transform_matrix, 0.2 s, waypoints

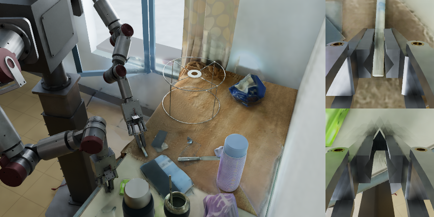R 298 -365 18, -1 1 -100, -69 -72 0, 12. L 372 -117 23, 40 -57 -72, -81 -59 1, 10. Camera 650 -1019 1041, -15 75 -65, 98 19 0
right matrix: 0.719 -0.695 -0.008 0.298 -0.694 -0.719 0.006 -0.365 -0.010 0.002 -1.000 0.018; gripper: 0.012
left matrix: 0.432 -0.807 0.403 0.372 -0.576 -0.591 -0.565 -0.117 0.694 0.012 -0.720 0.023; gripper: 0.010

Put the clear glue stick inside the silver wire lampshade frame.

right matrix: 0.722 -0.692 0.005 0.301 -0.692 -0.722 0.007 -0.365 -0.001 -0.009 -1.000 0.019; gripper: 0.000
left matrix: 0.432 -0.804 0.410 0.372 -0.575 -0.595 -0.561 -0.117 0.695 0.007 -0.719 0.023; gripper: 0.000
